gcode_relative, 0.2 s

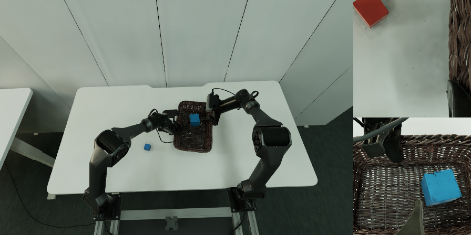R 382 -175 189, 16 65 -75, 98 -20 4, 69. L 333 -36 94, 15 -37 -92, -19 -92 34, 10. Camera -104 -20 998, 51 -1 -86, -6 -100 -2

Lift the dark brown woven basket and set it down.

T1 G91 G1 X-15.5 Y-26.6 Z22.0 A1.4 B-3.3 C-0.2 S69.9
T2 G91 G1 X0.2 Y-0.4 Z-23.4 A0.0 B0.0 C0.0 S0.0
